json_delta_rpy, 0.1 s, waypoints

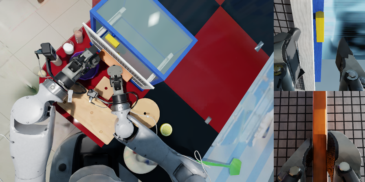R 464 -63 164, 98 17 10, -12 10 99, 15. L 481 14 295, 75 -66 0, 2 2 100, 38. Camera 297 3 846, 10 -22 -97, -2 -97 22

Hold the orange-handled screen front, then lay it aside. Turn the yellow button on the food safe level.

{"right": {"position": {"x": -4.7, "y": 1.1, "z": 12.7}, "rotation": {"roll": -0.5, "pitch": -0.1, "yaw": 0.3}, "grip": 0.00}, "left": {"position": {"x": -13.8, "y": 5.5, "z": -10.7}, "rotation": {"roll": 0.1, "pitch": -0.4, "yaw": -0.2}, "grip": 0.32}}
